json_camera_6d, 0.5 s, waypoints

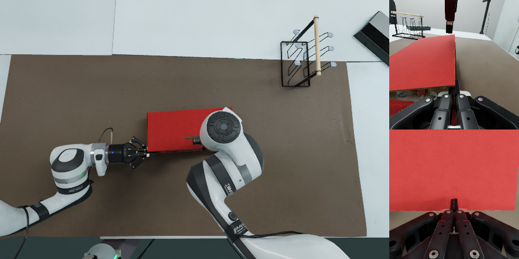R 55 44 737, -2 13 99, 100 -7 3, 0. L -165 89 781, 98 -3 21, 8 97 -24, 4. Camera 882, 2 -15 -99
{"right": {"position": [0.055, 0.044, 0.737], "rotation": [-0.070, -0.989, 0.132, 0.997, -0.067, 0.026], "gripper": 0.000}, "left": {"position": [-0.165, 0.089, 0.781], "rotation": [0.198, -0.247, -0.949, 0.081, 0.969, -0.235], "gripper": 0.004}}

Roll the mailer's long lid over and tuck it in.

{"right": {"position": [0.047, 0.043, 0.741], "rotation": [-0.067, -0.987, 0.146, 0.997, -0.063, 0.034], "gripper": 0.000}, "left": {"position": [-0.165, 0.087, 0.777], "rotation": [0.187, -0.232, -0.955, 0.065, 0.972, -0.224], "gripper": 0.000}}
